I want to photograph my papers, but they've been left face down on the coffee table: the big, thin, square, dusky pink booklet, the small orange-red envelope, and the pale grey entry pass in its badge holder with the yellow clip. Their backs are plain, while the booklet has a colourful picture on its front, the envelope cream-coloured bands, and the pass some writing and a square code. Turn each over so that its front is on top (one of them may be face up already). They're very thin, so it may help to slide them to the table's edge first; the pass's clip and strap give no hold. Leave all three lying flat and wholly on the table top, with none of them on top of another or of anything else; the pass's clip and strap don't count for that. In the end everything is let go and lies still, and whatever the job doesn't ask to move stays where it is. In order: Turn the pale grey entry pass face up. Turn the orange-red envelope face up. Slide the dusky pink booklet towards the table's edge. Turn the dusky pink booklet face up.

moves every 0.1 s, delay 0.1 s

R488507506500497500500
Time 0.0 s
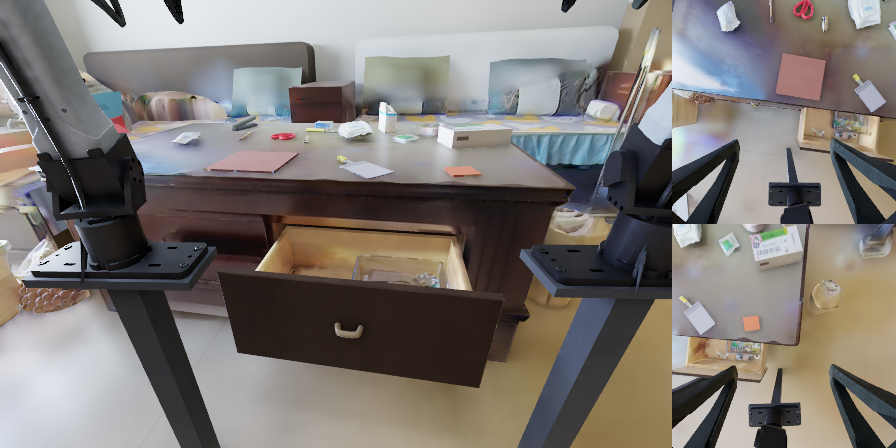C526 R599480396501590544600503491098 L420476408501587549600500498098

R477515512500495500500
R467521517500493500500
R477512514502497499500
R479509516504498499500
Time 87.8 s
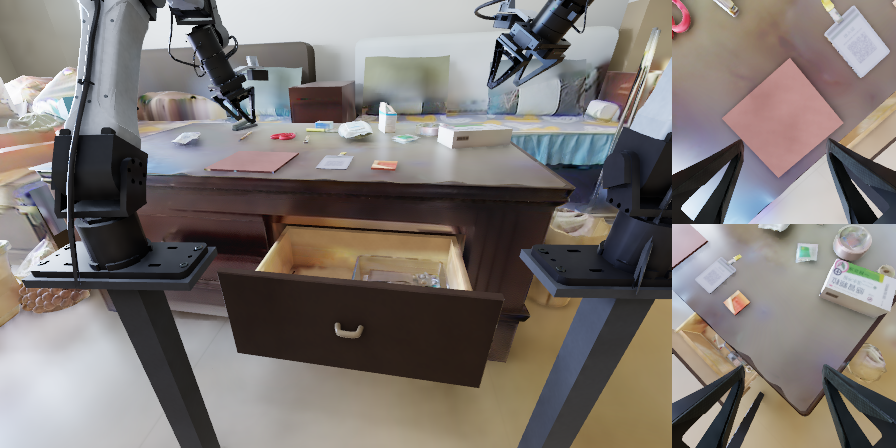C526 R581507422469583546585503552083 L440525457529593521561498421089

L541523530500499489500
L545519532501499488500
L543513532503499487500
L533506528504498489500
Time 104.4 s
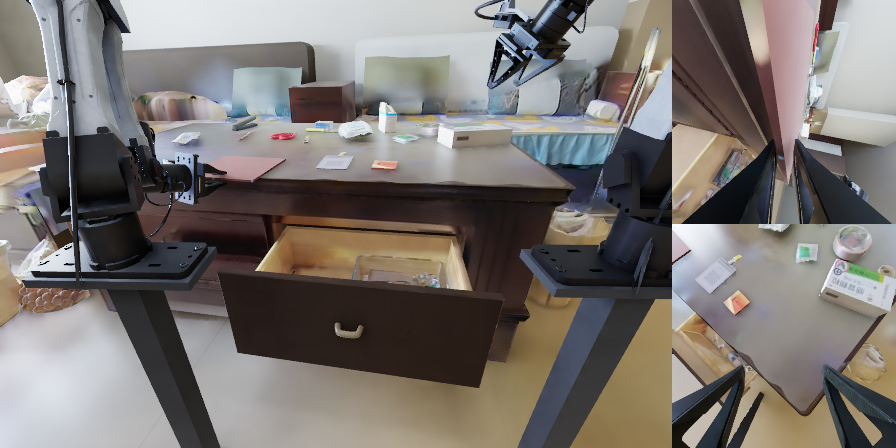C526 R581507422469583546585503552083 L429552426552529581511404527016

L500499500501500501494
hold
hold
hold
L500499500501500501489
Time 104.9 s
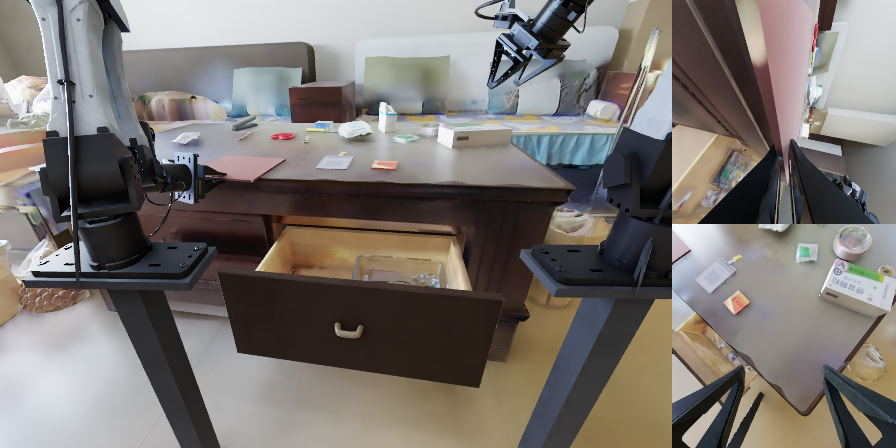C526 R581507422469583546585503552083 L429552426552529581512404527011

L500499500501500501489
L500501499499500500491
L501506497497500499492
L501508497496500498493
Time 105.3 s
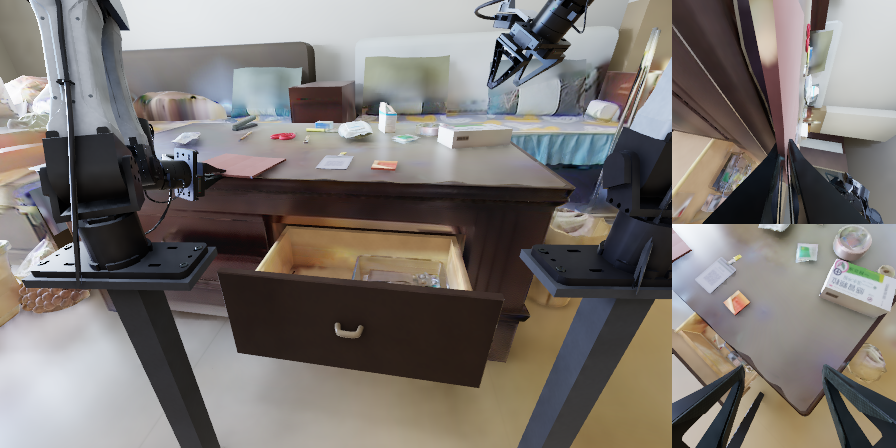C526 R581507422469583546585503552083 L429550427552526582514404522008

L501508497496500498493
L501484502496497498493
L501461507497495498493
L501440512497492498493
L499436513496489497495
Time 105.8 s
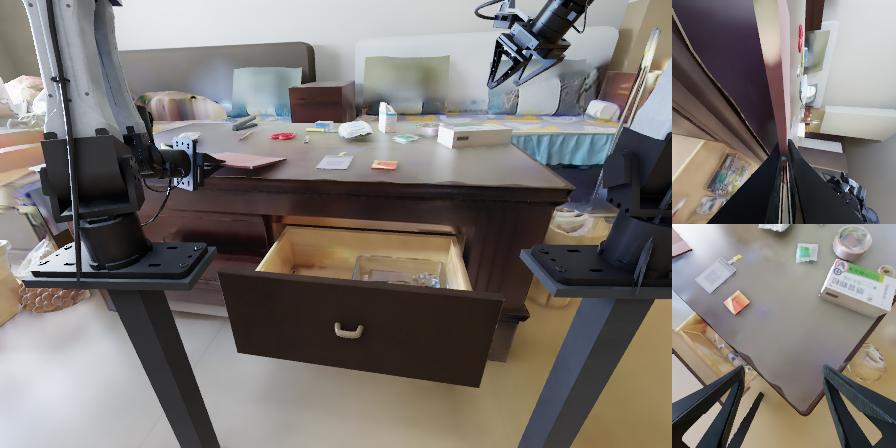C526 R581507422469583546585503552083 L430538429550525583515403520005

L496440513493488496500
L494436518495488496500
L493428522497488496500
L494425521499488497496
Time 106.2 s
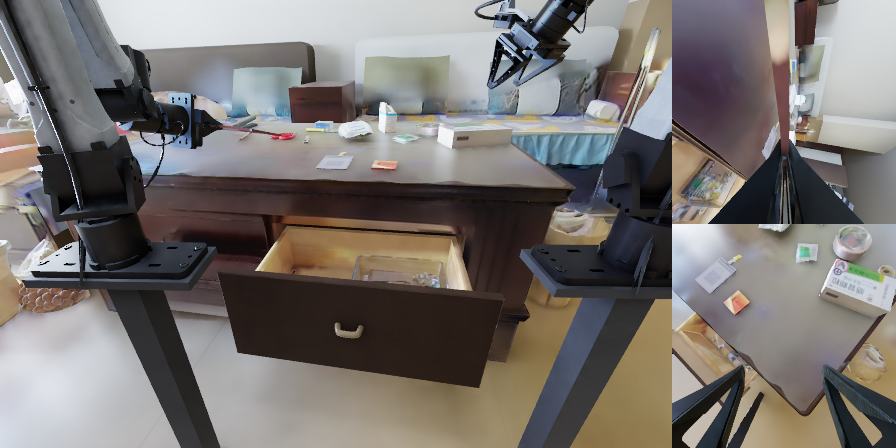C526 R581507422469583546585503552083 L430516434541528587511404526005

L495424520499489497496
L495421519501489497496
L495441514510497517496
L494460507519505538496
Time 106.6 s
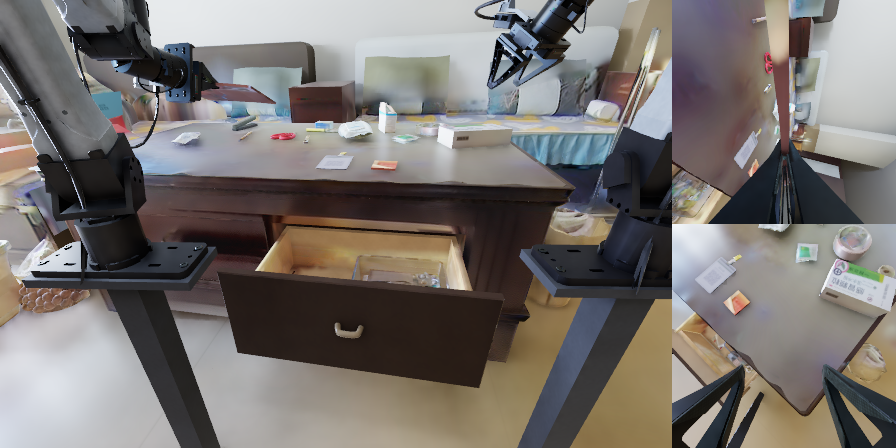C526 R581507422469583546585503552083 L430500438535530589511405528005

L495477503526513556496
L496478503531517566496
L497471505536521571496
L498468506538522574496
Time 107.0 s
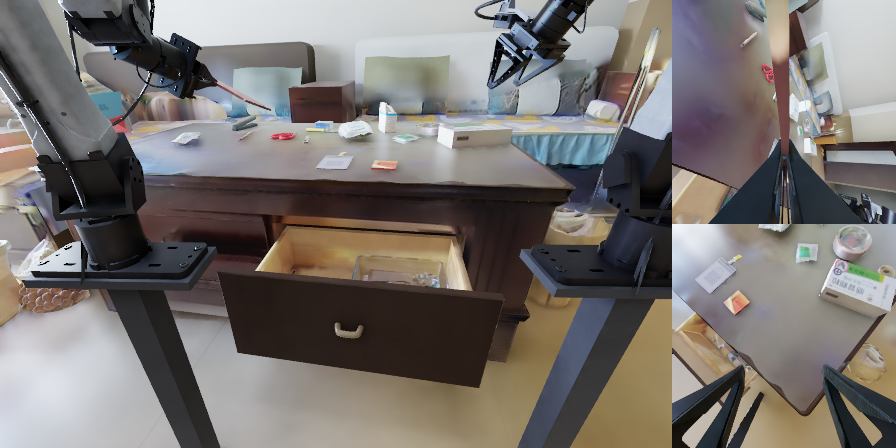C526 R581507422469583546585503552083 L429502438532536588562422509005

L498466507539523575496
L498466507539524576496
L499465507540524576496
L499465507540525576496
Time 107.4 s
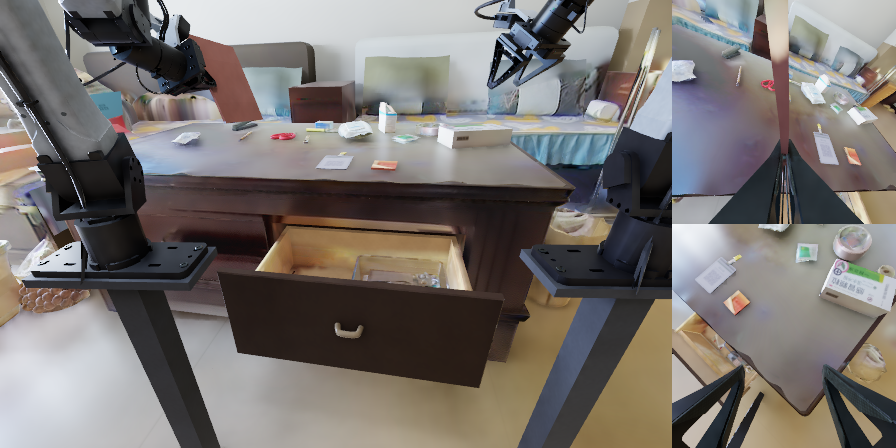C526 R581507422469583546585503552083 L429502438531536588595480475005

L499464507540525576496
L499464507540525576496
L499464507540525575496
L499464507540525575496
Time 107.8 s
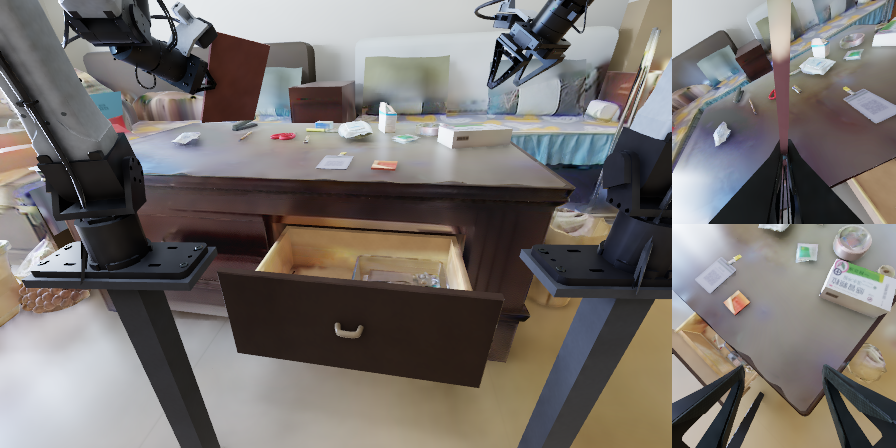C526 R581507422469583546585503552083 L430501438531536588572551454005

L499464507540525575496
L499464507540525575496
L499478512530515555496
L499492517522506535496
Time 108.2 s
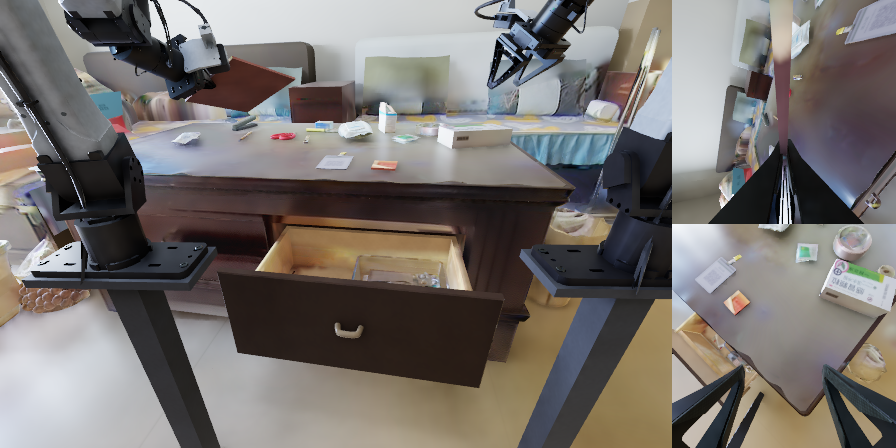C526 R581507422469583546585503552083 L430502437531536588510591460005

L499506522515498518496
L498518524510494510496
L496520525509491505496
L494513527511490504496
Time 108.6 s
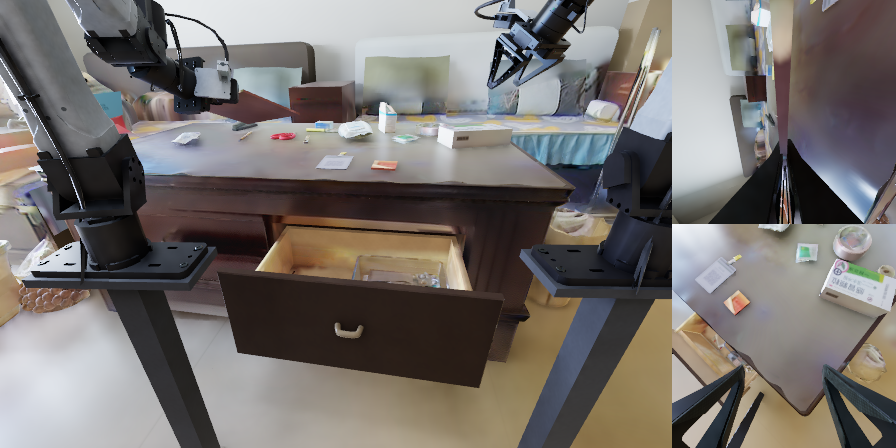C526 R581507422469583546585503552083 L432515440525542587496590457005

L494509528512490502496
L494507529513489501496
L495505528513489500496
L495494524514491499496
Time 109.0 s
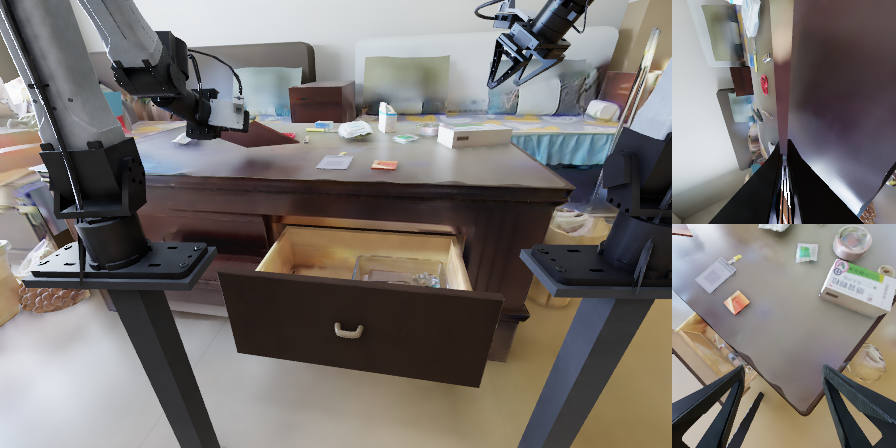C526 R581507422469583546585503552083 L431529445516547587493588454005

L495489521514493497496
L495491517513494496496
L496497514511495496496
L498498511510496496496
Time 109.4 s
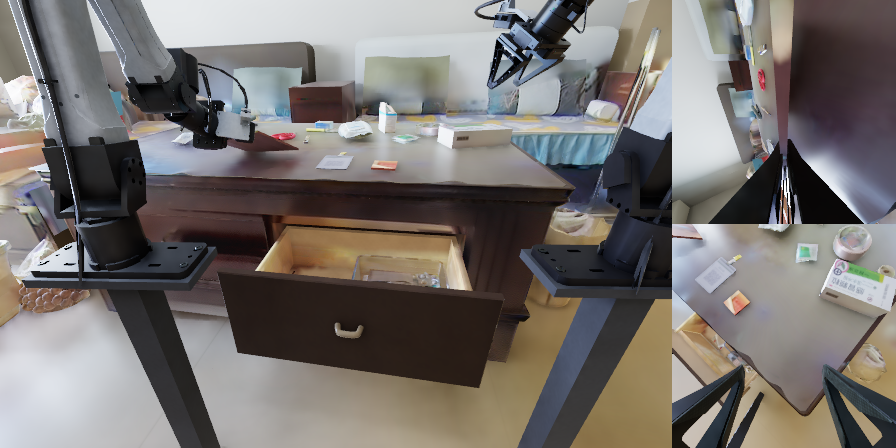C526 R581507422469583546585503552083 L431532448512543590494590458005

L498498509509496496496
L498499507507497496496
L498501506506497496496
L498502505505497495496
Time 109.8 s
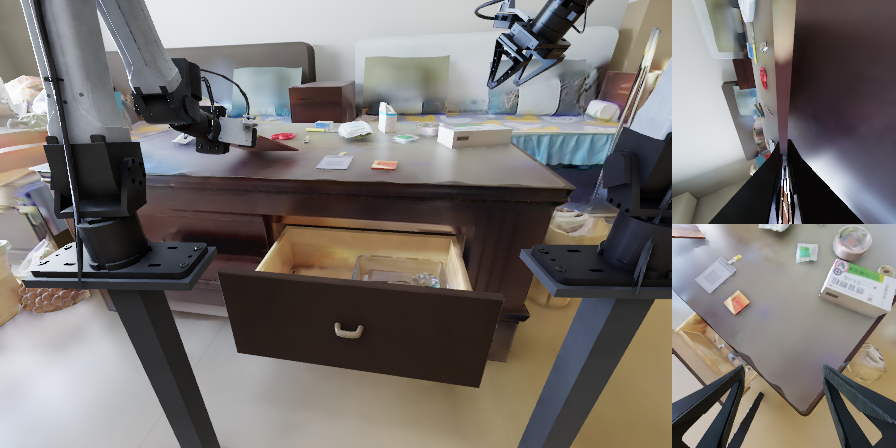C526 R581507422469583546585503552083 L431534450511539591493592461005

L498504505504497495496
L499506504503497495496
L499505503502497496496
L499503502502497496496
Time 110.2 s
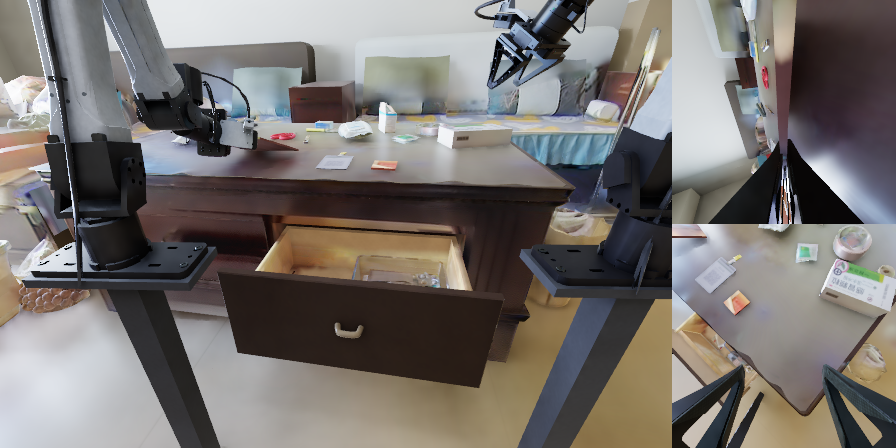C526 R581507422469583546585503552083 L431535451510537592494593464005

L498503501501497496496
L498503501501498495496
L498503501501498495496
L498503501501498495496
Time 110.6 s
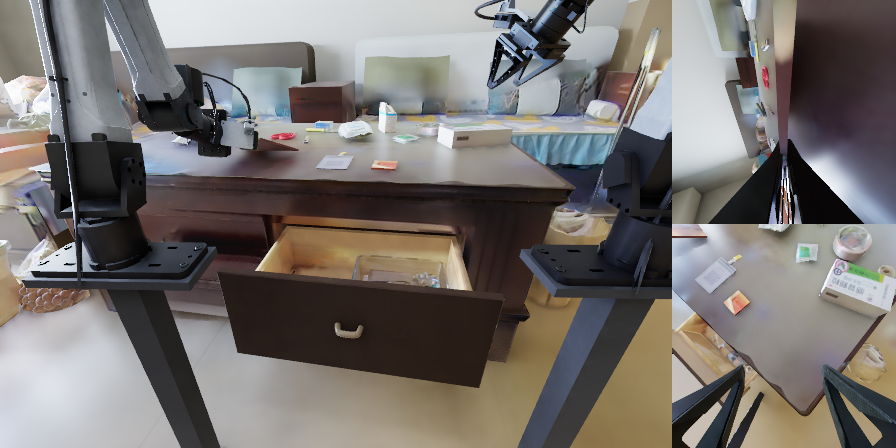C526 R581507422469583546585503552083 L431535451510536593494593464005

L498502500501498496496
L498501499500498497496
hold
L499505499497499500514
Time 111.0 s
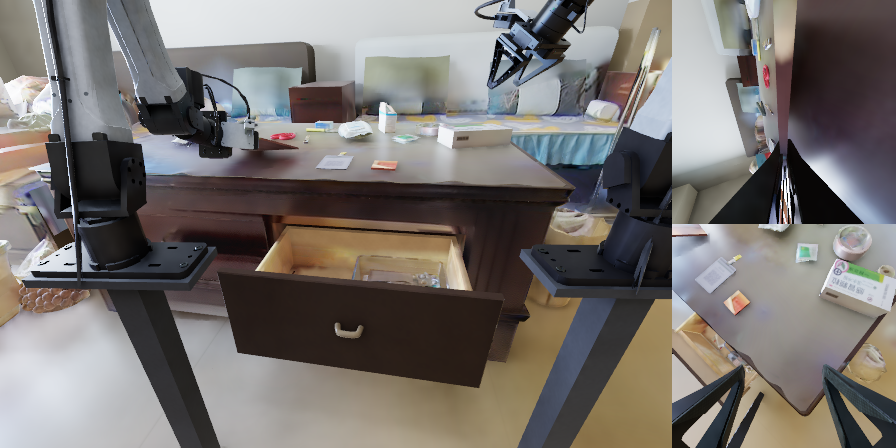C526 R581507422469583546585503552083 L431535451510536593498593464005

L499510500495500501505
L499514500493500501509
L499512501493500502500
L500508504494501502512
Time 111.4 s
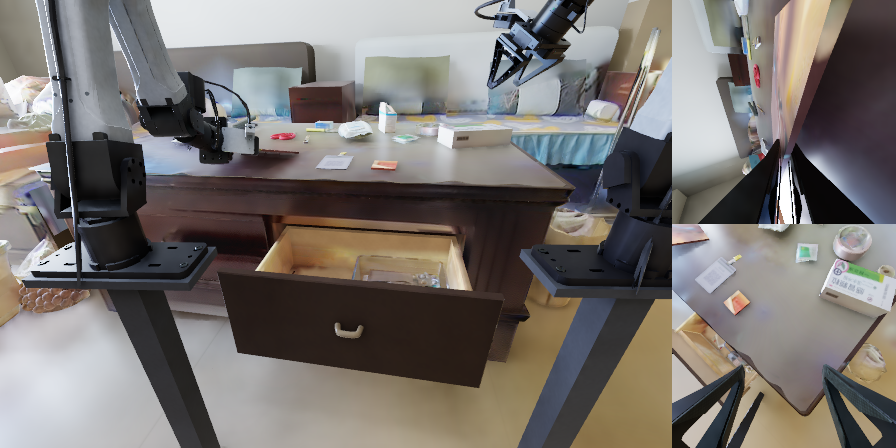C526 R581507422469583546585503552083 L430542449509545589499589455017

L500505506495501502508
L500503509495501502512
L501501510496501503508
L500495502499501503500
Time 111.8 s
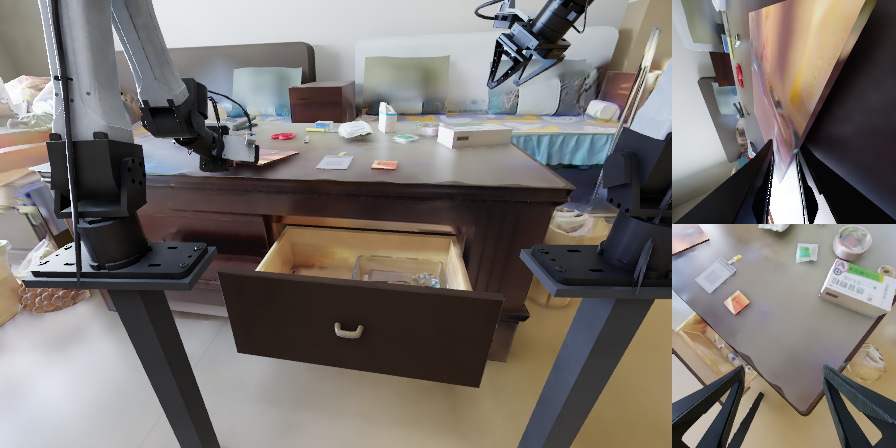C526 R581507422469583546585503552083 L430547448509551585499586448030

L498493491
L498492481
L497492473
L498482471500502502500
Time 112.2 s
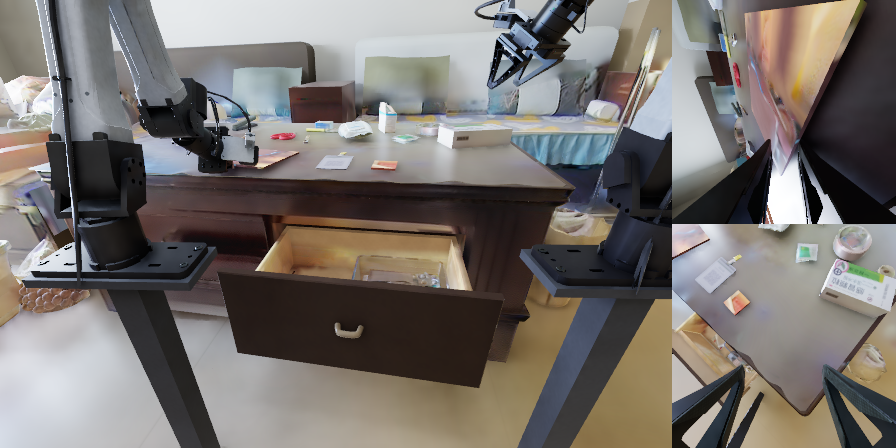C526 R581507422469583546585503552083 L430547443509552585499585448030

L497471472501502502500
L496453476502502502500
L497440481503503502500
L499455488502503502500
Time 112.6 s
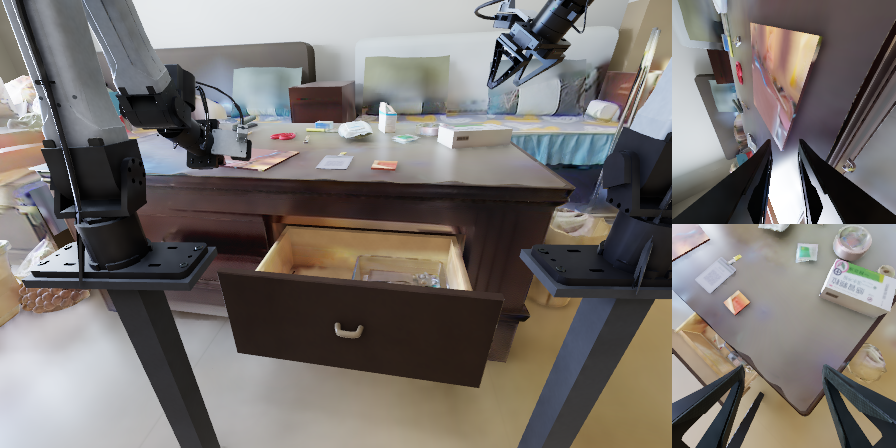C526 R581507422469583546585503552083 L428536435507550586500586450030

L501478492499504502500
L503496497497504502500
L503495501499505502500
L503489504501505502500
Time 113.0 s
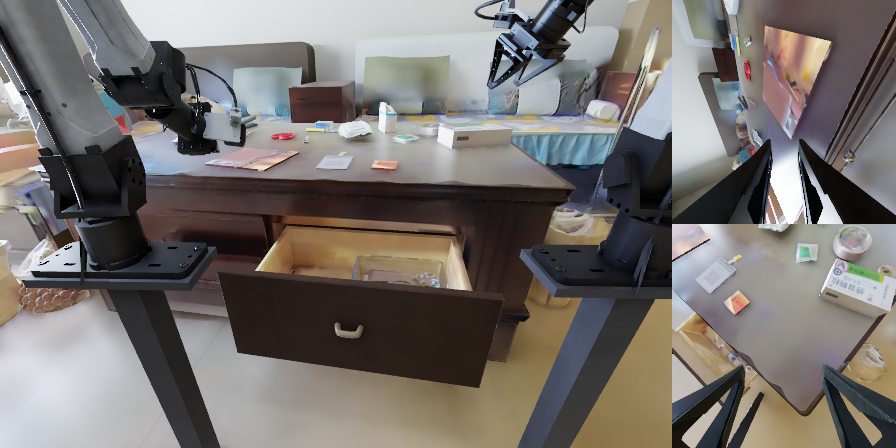C526 R581507422469583546585503552083 L428533432506553584500585447030

L503487505503505502500
L503486506504504502500
L502486506504503502500
L501488504503502501500
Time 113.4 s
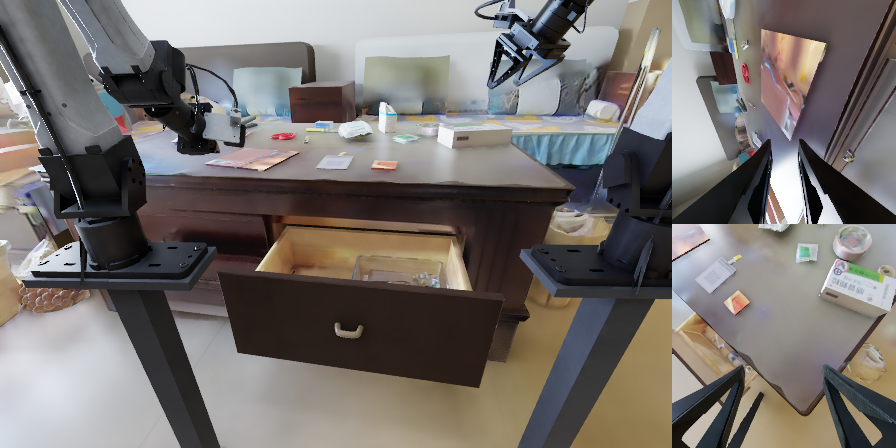C526 R581507422469583546585503552083 L429533433508554584497584446030

L501491503
L500494501
hold
hold
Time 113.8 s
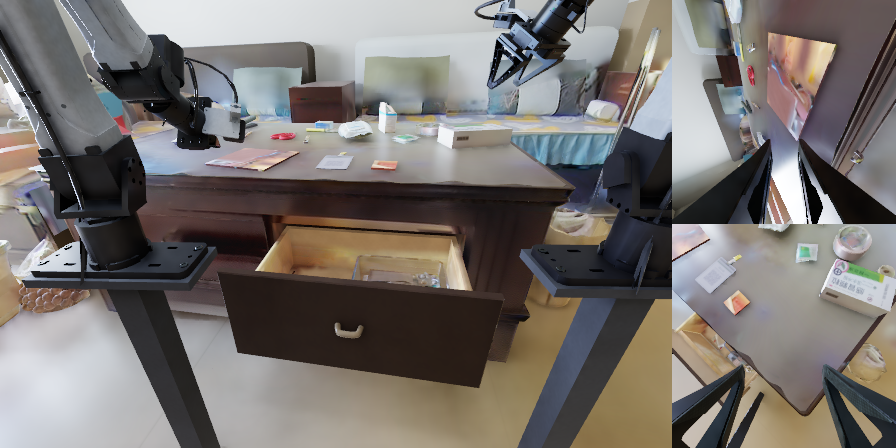C526 R581507422469583546585503552083 L429530433509552585496586448030

hold
hold
hold
hold
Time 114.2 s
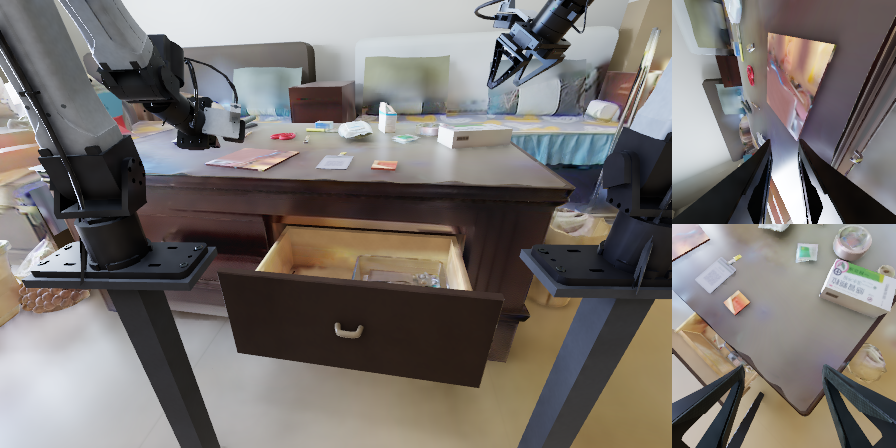C526 R581507422469583546585503552083 L429530433509552585496585448030

hold
hold
hold
hold
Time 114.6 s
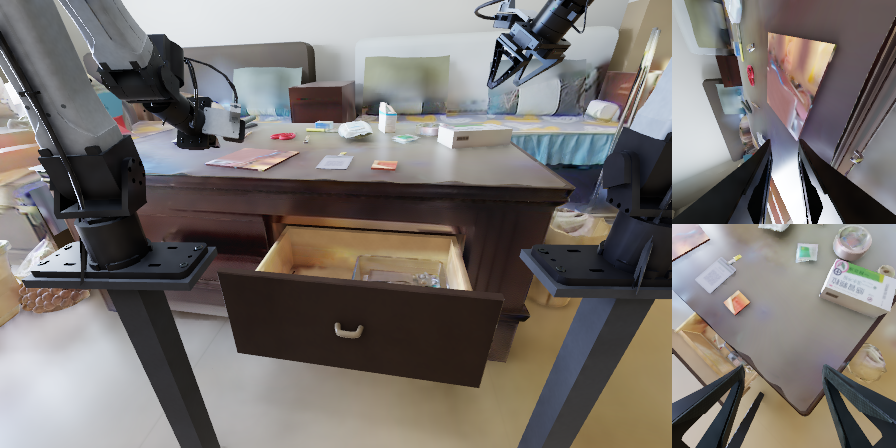C526 R581507422469583546585503552083 L429530433509552585496586448030

hold
hold
hold
hold
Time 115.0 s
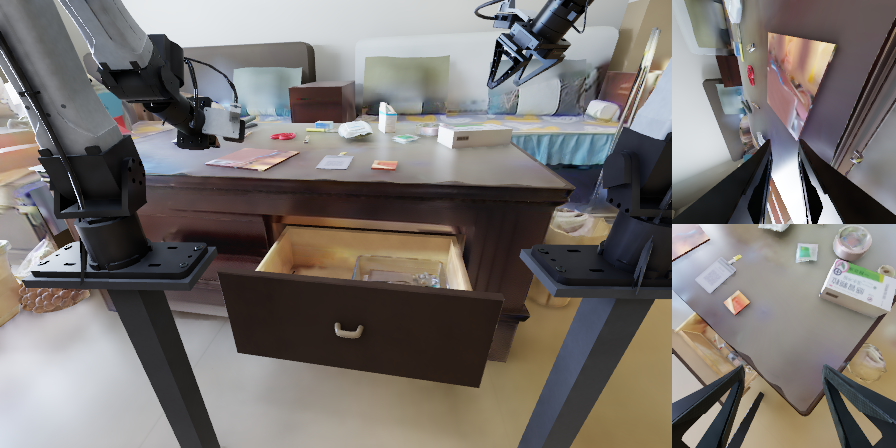C526 R581507422469583546585503552083 L429530433509552585496586448030

done
